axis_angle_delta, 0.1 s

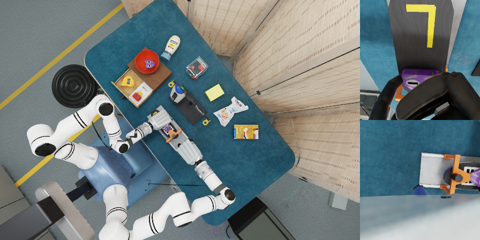R 395 -162 223, -17 3 -98, -10 99 5, 21, tips -30 84 133, -35 120 133, -30 80 72, -46 83 66, -64 89 60. L 372 13 98, -7 -50 -86, 100 0 -8, 50, tips 35 69 137, 39 133 135, 32 81 71, 49 85 65, 65 90 57. Camera 438 -59 1235, 2 3 -100, 78 -63 -1

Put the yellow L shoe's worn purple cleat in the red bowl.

right position: 0.0 0.0 0.0; rotation: -0.56 -0.76 0.34 0.1; gripper: 0.0; thumb: 0.0 0.0 0.0; index: 0.0 -0.1 0.0; middle: 0.0 0.0 0.0
left position: 0.0 0.0 0.5; gripper: 0.0; index: 0.0 0.0 0.0; middle: 0.0 0.0 0.0; ring: 0.0 0.0 0.0
